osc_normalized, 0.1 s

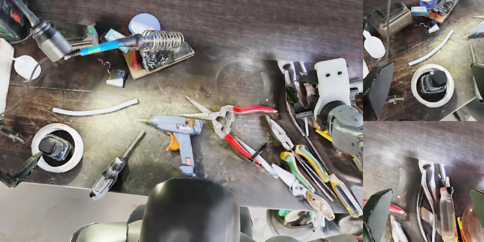R 336 -195 123, 63 20 -75, 30 -95 0, 81. L 143 323 183, 72 -38 -57, -47 -88 0, 81. Camera 104 27 885, 16 2 -99, 14 -99 0

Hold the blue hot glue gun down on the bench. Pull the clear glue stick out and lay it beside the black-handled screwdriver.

done
